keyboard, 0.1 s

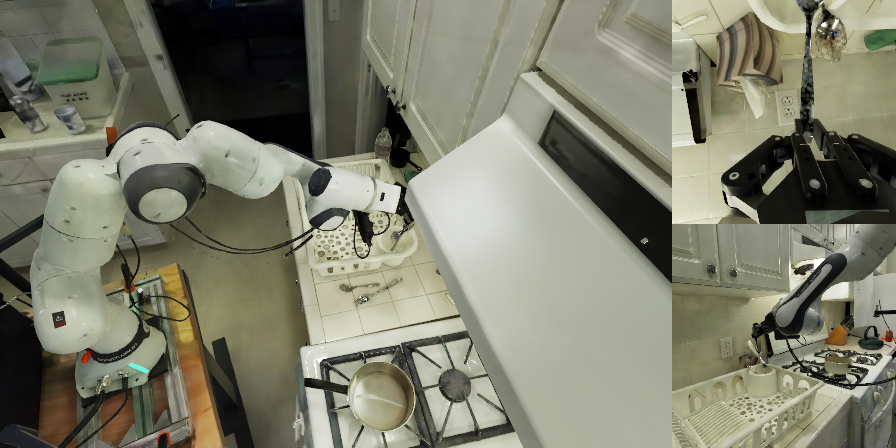R 238 708 647, 81 53 25, -24 -10 97, 15. Camera 966, 0 77 64, 100 0 0

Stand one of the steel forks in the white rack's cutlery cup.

> a1 f8 x15
